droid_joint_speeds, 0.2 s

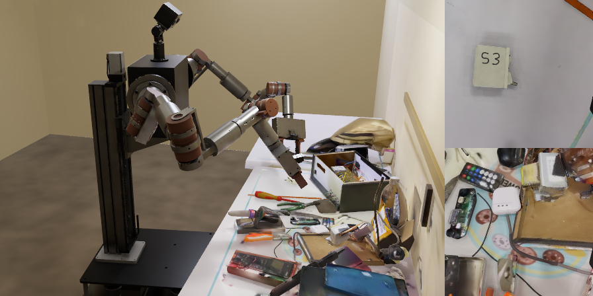R joints -29 14 42 -120 72 77 38, 619 -429 232, 55 16 -82, 29 -96 0, 72. L joints -136 -74 145 -100 -53 79 -16, 607 80 133, 7 -51 -86, -86 -47 20, 72. Torso joints 465. Base. Camera 532 -1905 869, -10 93 -34, 99 11 0

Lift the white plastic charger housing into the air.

[0.00, 0.00, 0.00, 0.00, 0.00, 0.00, 0.00, 0.00, -0.05, -0.14, 0.02, 0.24, 0.04, 0.10, -0.42, 0.00, 0.000, 0.000, 0.000, 0.00]
